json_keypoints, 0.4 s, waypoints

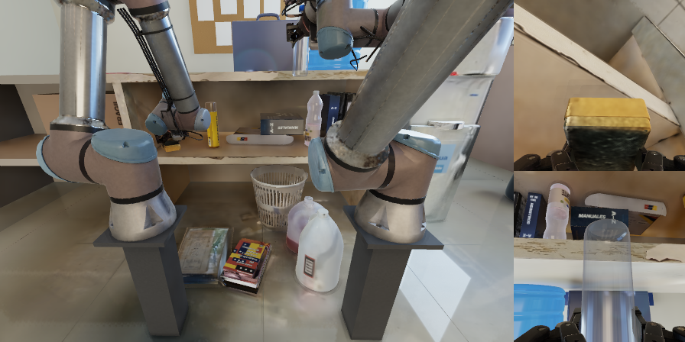R 403 -131 449, 95 9 -31, -9 100 0, 53. L 556 452 51, 52 37 -77, -59 81 0, 60. Camera -461 3 333, 92 3 -38, 2 -100 -1
{"right": {"points": [289.3, -141.4, 486.7, 406.3, -167.2, 449.2, 399.5, -94.1, 449.5]}, "left": {"points": [494.1, 406.9, 143.2, 532.7, 484.1, 50.7, 579.7, 419.5, 50.9]}}

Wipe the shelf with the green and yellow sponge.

{"right": {"points": [289.5, -127.8, 457.6, 404.5, -133.8, 420.1, 401.4, -100.3, 420.3]}, "left": {"points": [470.2, 382.6, 153.6, 524.9, 439.7, 61.3, 545.7, 406.6, 61.4]}}
